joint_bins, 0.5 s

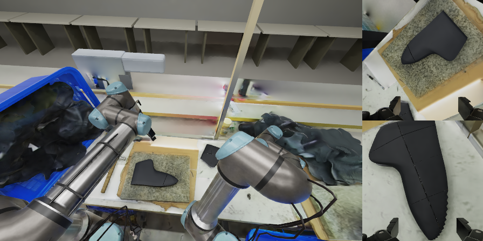R joints 47 -70 108 -117 -77 75, 499 -427 65, 2 29 -96, 88 -46 -12, 87. L joints 73 -98 103 -99 -110 22, 439 141 320, -4 -34 -94, 63 72 -29, 87. Camera -47 -42 986, 68 3 -73, 6 -100 2

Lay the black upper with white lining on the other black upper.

125 130 122 139 131 132 254 118 132 128 122 128 130 254
